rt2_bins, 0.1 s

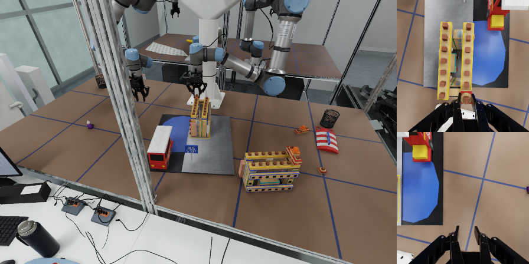R 397 -354 154, 0 0 -100, 19 -98 0, 45. L 298 8 188, 0 0 -100, 20 -98 0, 30. Camera 1442 365 842, -75 -23 -62, -29 96 0

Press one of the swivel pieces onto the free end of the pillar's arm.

0 128 128 128 128 128 128 124 128 128 128 128 128 128 122
